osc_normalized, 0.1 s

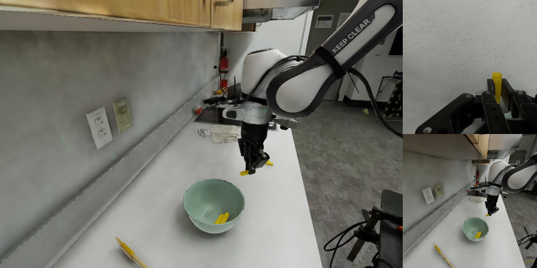R 548 62 104, -3 0 -100, -86 51 3, 10. Camera 344 542 484, 58 -68 -45, -77 -64 -1

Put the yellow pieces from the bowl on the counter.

[-0.004, -0.016, -0.076, -0.002, -0.003, 0.032, 1.00]
